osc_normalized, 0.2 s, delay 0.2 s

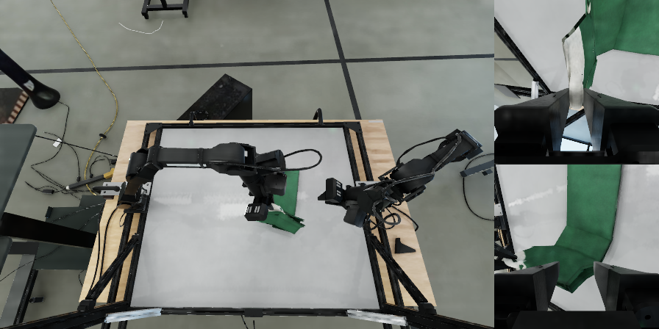R -41 -227 197, 11 66 -74, -10 -73 -67, 37. L -60 -55 201, -38 -44 -82, 92 -26 -29, 12. Camera -248 7 915, 42 2 -91, 0 -100 -2

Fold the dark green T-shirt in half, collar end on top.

[0.000, 0.000, 0.000, 0.000, 0.000, 0.000, 0.04, 0.061, -0.011, 0.009, 0.000, 0.020, 0.015, 1.00]
